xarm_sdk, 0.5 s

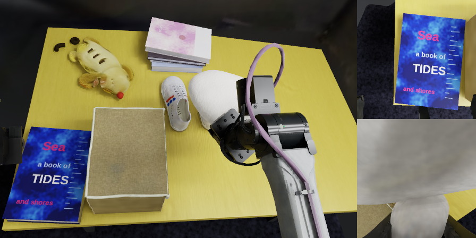R 296 -198 284, 42 10 -90, -70 -60 -39, 31. L 271 278 306, 47 1 -88, 3 -100 1, 90. Camera 1 2 853, 51 -15 -84, -8 -99 14
right.set_servo_cartesian([295.8, -197.7, 284.5, -156.6, -10.7, -53.9])
right.set_gripper_position(297)
left.set_servo_cartesian([271.4, 277.9, 305.8, 179.7, -28.2, 1.7])
left.set_gripper_position(850)

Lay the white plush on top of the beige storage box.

right.set_servo_cartesian([224.3, -69.9, 278.0, -157.9, -8.8, -13.2])
right.set_gripper_position(0)
left.set_servo_cartesian([271.3, 277.9, 305.9, 179.7, -28.2, 1.7])
